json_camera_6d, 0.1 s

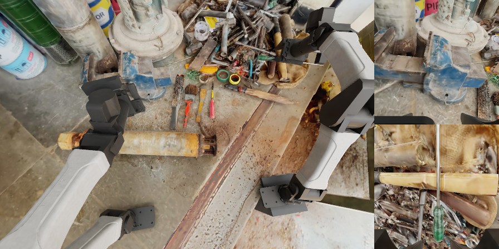R 396 -317 691, 5 -19 98, -13 97 19, 42. L -211 -85 562, -13 -68 72, 98 -21 -3, 74. Camera 663, 0 -35 -94
{"right": {"position": [0.396, -0.317, 0.691], "rotation": [0.991, 0.135, -0.025, -0.128, 0.973, 0.193], "gripper": 0.042}, "left": {"position": [-0.211, -0.085, 0.562], "rotation": [-0.172, -0.697, -0.696, 0.976, -0.214, -0.027], "gripper": 0.074}}

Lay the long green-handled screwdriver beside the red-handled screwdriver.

{"right": {"position": [0.397, -0.319, 0.689], "rotation": [0.990, 0.138, -0.022, -0.131, 0.972, 0.197], "gripper": 0.042}, "left": {"position": [-0.211, -0.085, 0.562], "rotation": [-0.172, -0.697, -0.696, 0.976, -0.214, -0.027], "gripper": 0.074}}
